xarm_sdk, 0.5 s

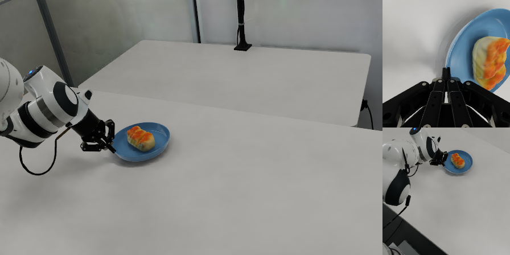R 627 153 44, 34 -21 -92, 81 -43 40, 3. Camera -13 -629 731, 68 49 -55, 51 -85 -12
arm.set_servo_cartesian([626.7, 152.9, 44.0, 156.4, 1.0, 61.4])
arm.set_gripper_position(25)

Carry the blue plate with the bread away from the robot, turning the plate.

arm.set_servo_cartesian([639.6, 162.4, 31.4, 155.8, -0.2, 64.9])
arm.set_gripper_position(1)
